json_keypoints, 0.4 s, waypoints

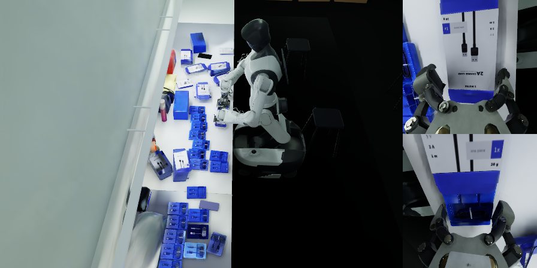R 295 5 6, 6 32 -95, 99 -10 2, 111. L 307 179 20, 4 -55 -83, -99 8 -11, 119. Camera 324 2261 2208, 5 -66 -75, -100 -7 -1
{"right": {"points": [288.4, -33.4, 120.0, 230.1, 11.5, 4.9, 360.0, -1.4, 8.1]}, "left": {"points": [301.4, 245.0, 120.3, 238.2, 184.8, 12.7, 375.4, 173.3, 27.7]}}

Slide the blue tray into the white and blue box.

{"right": {"points": [287.5, -38.4, 121.1, 230.5, 6.5, 6.2, 357.6, -5.8, 9.3]}, "left": {"points": [300.4, 243.8, 120.1, 239.0, 183.2, 13.1, 372.0, 171.9, 27.4]}}
